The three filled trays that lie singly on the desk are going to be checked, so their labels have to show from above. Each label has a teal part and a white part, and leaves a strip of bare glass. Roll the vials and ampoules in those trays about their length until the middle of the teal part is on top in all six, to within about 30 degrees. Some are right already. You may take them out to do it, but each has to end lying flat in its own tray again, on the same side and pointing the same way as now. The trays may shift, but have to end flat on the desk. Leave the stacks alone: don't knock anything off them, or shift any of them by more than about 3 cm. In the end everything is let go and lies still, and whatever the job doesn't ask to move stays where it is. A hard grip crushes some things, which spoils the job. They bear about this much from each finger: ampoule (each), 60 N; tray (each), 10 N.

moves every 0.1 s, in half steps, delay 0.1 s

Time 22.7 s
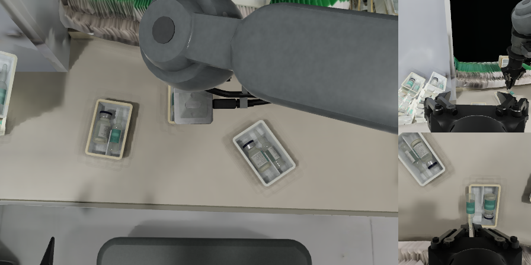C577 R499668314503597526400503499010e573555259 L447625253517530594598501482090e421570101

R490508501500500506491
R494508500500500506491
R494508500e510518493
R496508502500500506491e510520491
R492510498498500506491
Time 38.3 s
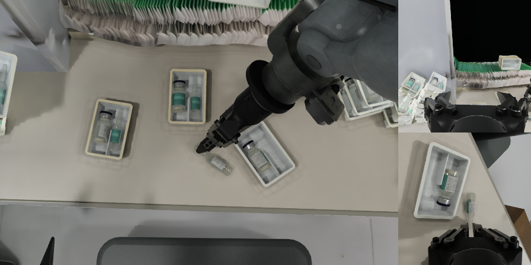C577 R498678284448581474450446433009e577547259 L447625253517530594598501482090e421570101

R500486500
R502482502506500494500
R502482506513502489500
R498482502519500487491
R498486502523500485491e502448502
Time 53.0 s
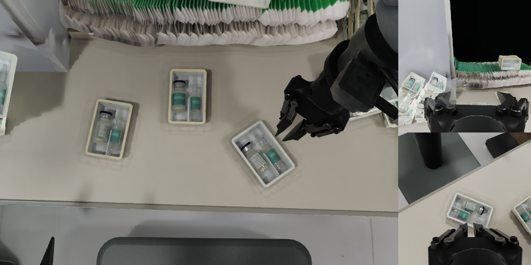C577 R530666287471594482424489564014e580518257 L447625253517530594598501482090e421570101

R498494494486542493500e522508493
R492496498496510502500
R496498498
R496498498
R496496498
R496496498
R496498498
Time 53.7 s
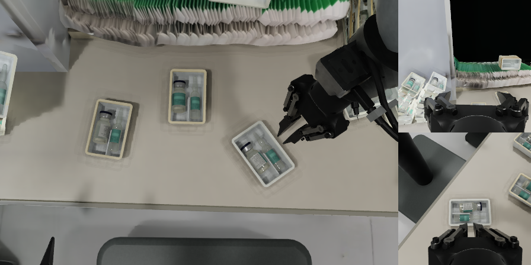C577 R530666286472594481444500583014e582519256 L447625253517530594598501482090e421570101

hold
hold
hold
hold
R494502496494498506540
R486504493491496513540
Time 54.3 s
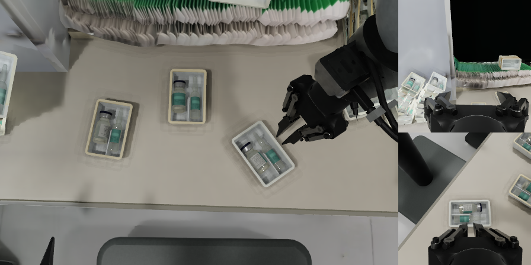C577 R529665285470593479443500582024e582521257 L447625253517530594598501482090e421570101

R484512493487498517536
R479516487483496521517
R481518489483496521506
R481518489485498521500
R483516491487498519500e520568495
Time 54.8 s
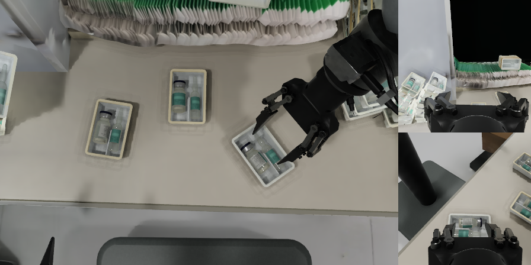C577 R523667282454582465440500580059e583532257 L447625253517530594598501482090e421570101

R487516491489498515500e521566491
R492522498494500508500
R498528500
R500524498
R498520498e514528491
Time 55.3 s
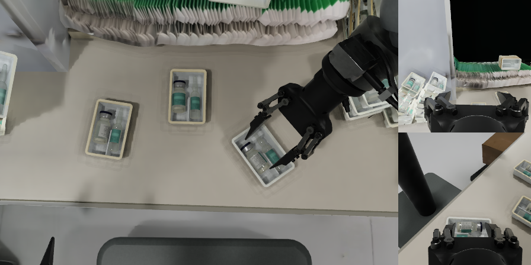C577 R521671281450577461439500579059e585543256 L447625253517530594598501482090e421570101

R498516500e517530489
R498514500
R502514498
R502514498
R500514500e510522491
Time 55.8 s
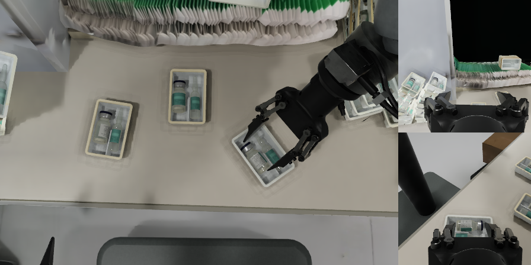C577 R521674281450577461439500579059e587547255 L447625253517530594598501482090e421570101

R498512500e513522489
R498506498
R502504498
R504504498
R502504498
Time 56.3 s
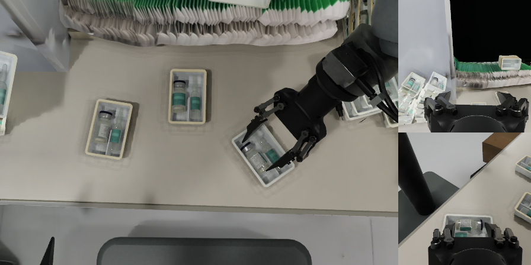C577 R521675281450577461439500579059e588550254 L447625253517530594598501482090e421570101

hold
hold
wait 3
R500500500500500500484
R500498500500500500484
R500484500500500500488
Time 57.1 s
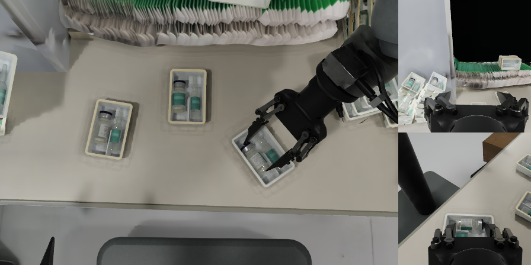C577 R521676281450577461439500579052e589550254 L447625253517530594598501482090e421570101

R500472502500502500492
R502458504502500500492e531482486
R502452504500500500492e535482484
R502456504506496496490
R508470504511490489490
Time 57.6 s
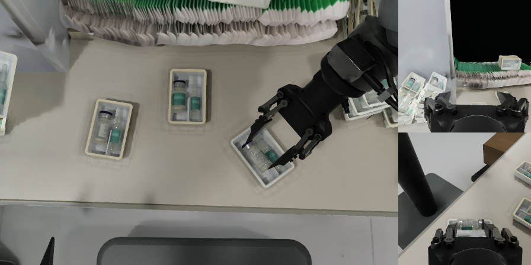C577 R522668281452579461438501578052e593545253 L447625253517530594598501482090e421570101

R512480499515484485490
R520490497519482479490
R518494493521480479490
R514492493521478481490
R516494491523478481490
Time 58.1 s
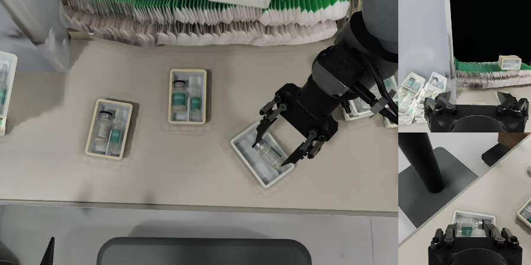C577 R526666280472591470427500568052e593534253 L447625253517530594598501482090e421570101

R516494493523478481490
R515494489523478481490
R518494491525478483490
R517494487525478485490e500472496
R517496489523478485490e498476498
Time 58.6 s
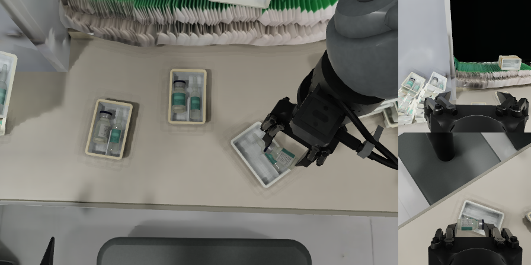C577 R530666280491599487416499554052e592525253 L447625253517530594598501482090e421570101

R517498487523478485490
R519498489525480485490
R517498485525478487490
R517498487525478489490
R519500485527478488490
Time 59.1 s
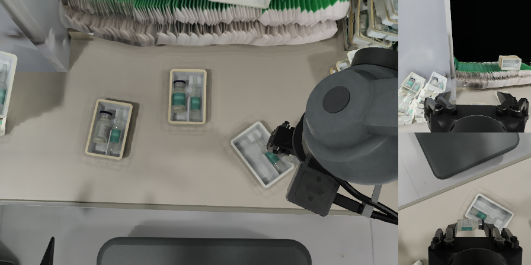C577 R536665279505599514407499536052e590520253 L447625253517530594598501482090e421570101

R521500485527478488490
R521502481525478491490
R521502483526480493490e492510506
R523504481526480493490e494520506
R525508477526480493490
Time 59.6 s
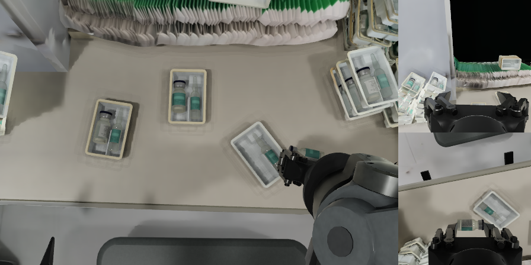C577 R539664279507591540402498520051e589521254 L447625253517530594598501482090e421570101

R527510476526480493490
R527510476526480494490e594594460
R533514476524484499490e622610433
R535514476526486500490
R537514476522490499490
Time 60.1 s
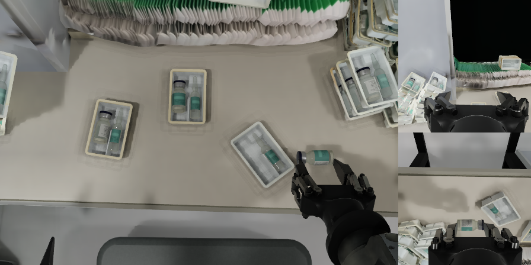C577 R544664278498574567400499497051e602538247 L447625253517530594598501482090e421570101

R533514478518490499490e566560436
R527518486514492499490e553550443
R529524488510498499490
R518530493506500500490
R512534495504500500490e518542469
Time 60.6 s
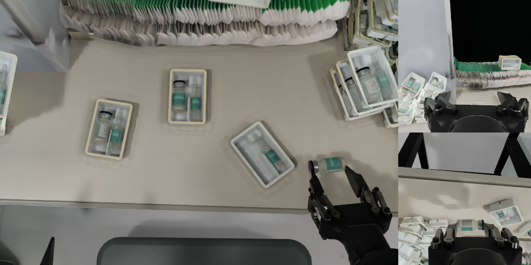C577 R548668275492565576401500490051e614551235 L447625253517530594598501482090e421570101

R506530498e520542465
R510528495
R506520498
R502514500e516524469
R500512500e522526461
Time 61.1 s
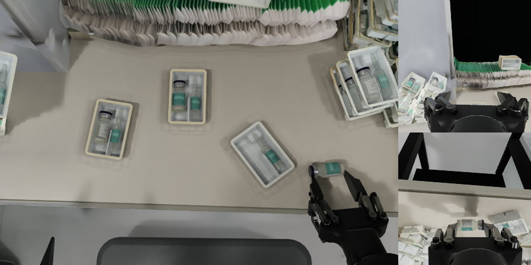C577 R547673275491564576401500489051e616558230 L447625253517530594598501482090e421570101

R510514497
R508512498
R502510500e514520471
R500510502e518524463
R508508500
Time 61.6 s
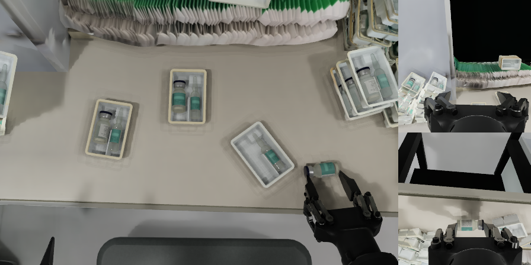C577 R548675275491564576401500489051e619562225 L447625253517530594598501482090e421570101

R508504498
hold
hold
hold
R502500500502500500514
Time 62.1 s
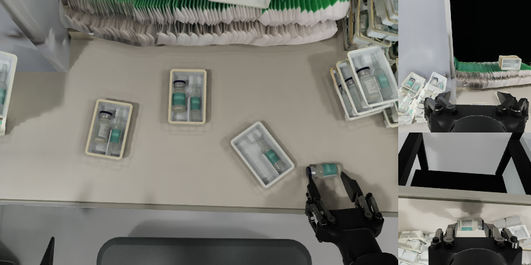C577 R549676275492564576401500490051e620563222 L447625253517530594598501482090e421570101

R500500500502500500509
R502494500500500498506e514506473
R500484500e522502463
R504476500494502500500
R504476500486502501500
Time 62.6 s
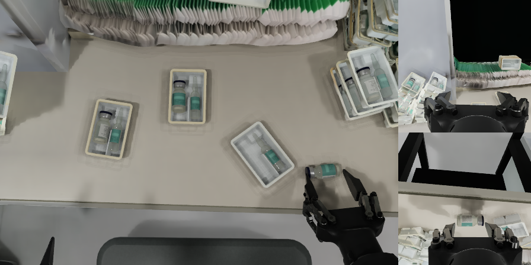C577 R548674274492565576401501489060e623563218 L447625253517530594598501482090e421570101

R500476508480502499500
R501480512476500497500
R497482516472500500500
R499484518470502498500
R499482520472502498500
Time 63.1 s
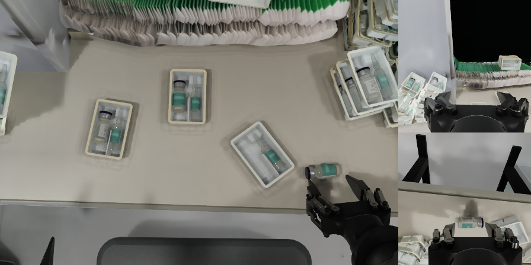C577 R549673272494582556401500490060e626555217 L447625253517530594598501482090e421570101

R495484520472500498500
R497488522470500498500
R495488524470500498500
R495488524470500496500
R495490522470500496500
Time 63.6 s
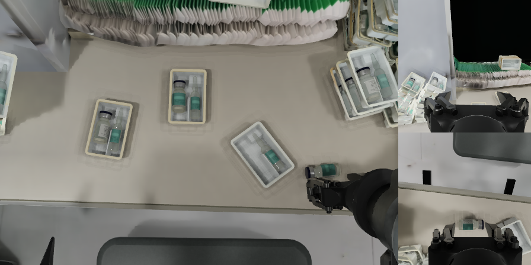C577 R549672272497597524401500490060e623549224 L447625253517530594598501482090e421570101

R497490524470500496500
R499492522470500496500
R497494522470500496500
R497496520470500496500
R497498520474500496500
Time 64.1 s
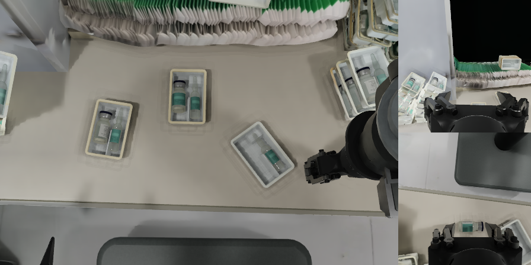C577 R549671273500600492400499490060e614546235 L447625253517530594598501482090e421570101

R499500518476500495500
R499504514482500497500
R501508512488500497500e456484539
R502514506492498496500e464482532
R506514508496498496500
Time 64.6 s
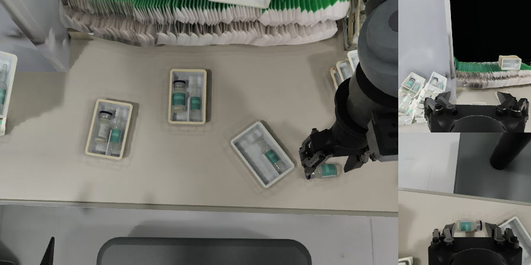C577 R548672274501597476400499490060e605545244 L447625253517530594598501482090e421570101

R502512504
R502512502
R502514498e481492515
R502514500e479488515
R506512504
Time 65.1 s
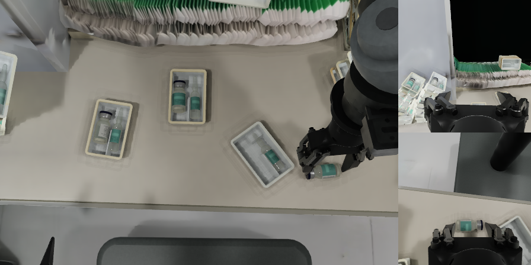C577 R548675274501597474400499491060e602544247 L447625253517530594598501482090e421570101

R504506506
R502504502
R502504502
R502504502
R502504500
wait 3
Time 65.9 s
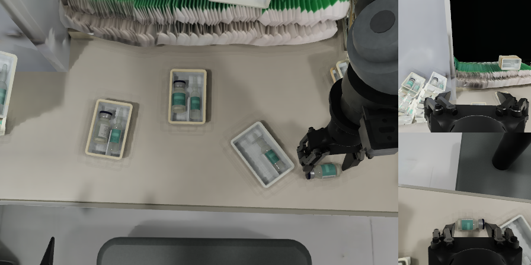C577 R548676275502597475400500490060e601544248 L447625253517530594598501482090e421570101

hold
R502500500498500500483
R502498500498500500483
R500488500500500500488
R500478500500500500492e492468508
R500466502506500500492e504456500
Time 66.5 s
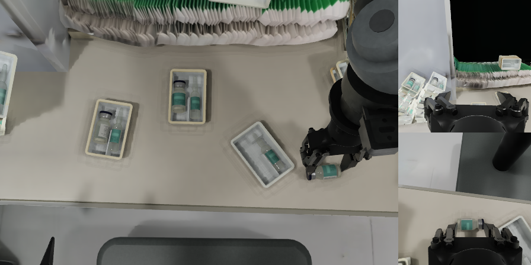C577 R548675274502597474400499490051e601542248 L447625253517530594598501482090e421570101

R504458508512498499492
R490460505512512501490
R482466507510528499490
R472478506510532499490e506478496
R466488508512534501490e504486498
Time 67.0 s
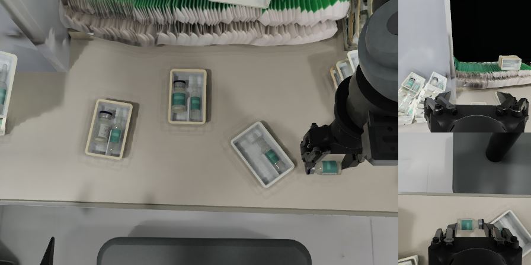C577 R546668276500599483400501503051e604535246 L447625253517530594598501482090e421570101

R468494504510534499490
R468496502510534497490
R464496504510534497490
R460496500510534497490
R460496502510534497490
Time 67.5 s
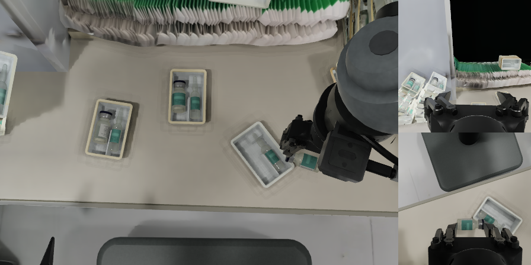C577 R538667278499600495407501536051e603535247 L447625253517530594598501482090e421570101

R458496500510534497490
R460498500508534496490
R458498498508532496490
R456498503508532494490
R458498500506532494490
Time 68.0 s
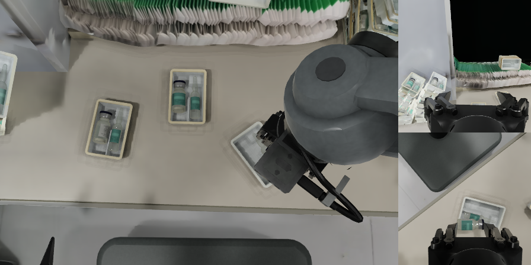C577 R529666280505600505426500568051e598538250 L447625253517530594598501482090e421570101

R468498500504518498490
R474500500502514498490
R478500503502518496490
R476498501502516498490
R482504501502510498490
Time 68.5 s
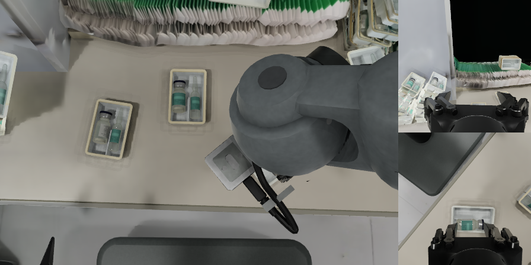C577 R523666280510599507440500580051e591542254 L447625253517530594598501482090e421570101

R488508501502506498490
R488510501502504498490
R490510501502504498490
R490510501502506498490
R490506501
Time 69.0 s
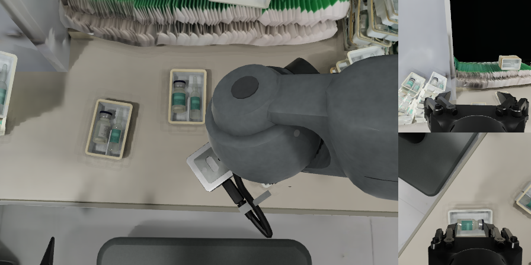C577 R522668280513599509443500582051e588544255 L447625253517530594598501482090e421570101

R494504500
hold
R500498504
R500498504
R500498504
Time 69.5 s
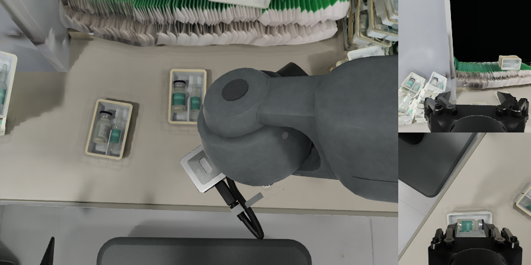C577 R521669280513599509444500583051e585543256 L447625253517530594598501482090e421570101

hold
hold
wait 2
R500510498500498500490
R500518498500496500490
R500520496
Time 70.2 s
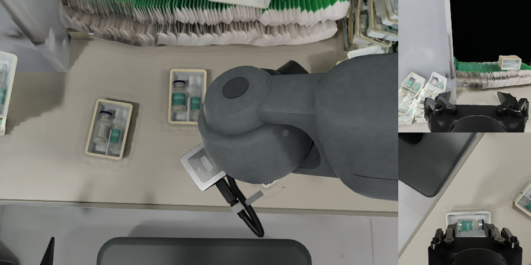C577 R521670281513599509444500583051e585543256 L447625253517530594598501482090e421570101

R500518498
R500516498
R502516498
R502514498e490496505
R500512498e490494505
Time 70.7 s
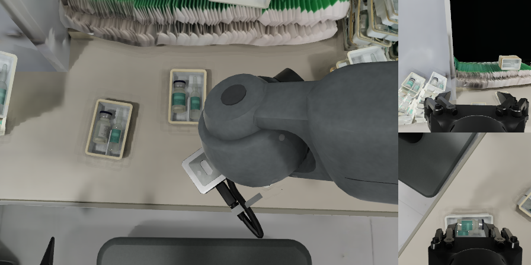C577 R521674280513599509443500582051e584545257 L447625253517530594598501482090e421570101

R500510500
R500506500
R502506498
R500504498
hold
